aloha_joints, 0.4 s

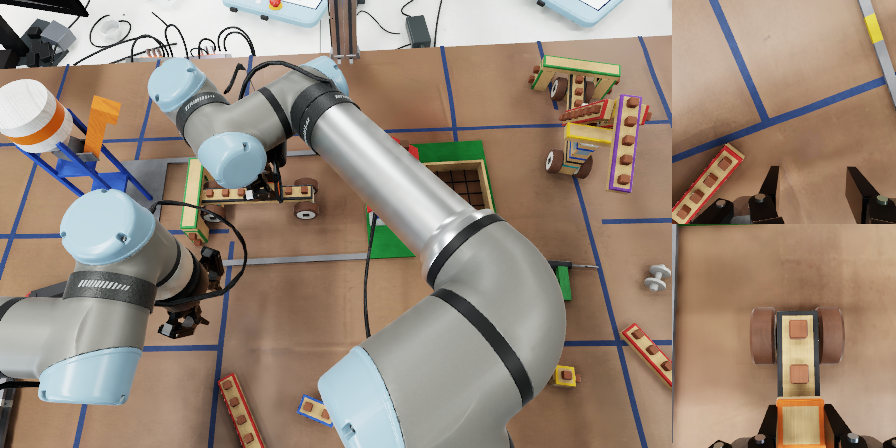R joints 125 -36 47 -94 -103 124, 610 147 78, 1 -23 -97, -100 -3 -1, 31. L joints -93 -79 -129 -62 90 288, 358 221 149, 0 0 -100, 93 -36 0, 47. Camera 192 -19 828, 41 5 -91, 0 -100 -5
[-1.627, -1.380, -2.250, -1.080, 1.576, 5.028, 0.53, 2.182, -0.626, 0.817, -1.640, -1.790, 2.168, 0.35]

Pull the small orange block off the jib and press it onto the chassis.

[-1.627, -1.380, -2.250, -1.080, 1.576, 5.028, 0.53, 2.182, -0.625, 0.818, -1.641, -1.790, 2.168, 0.05]
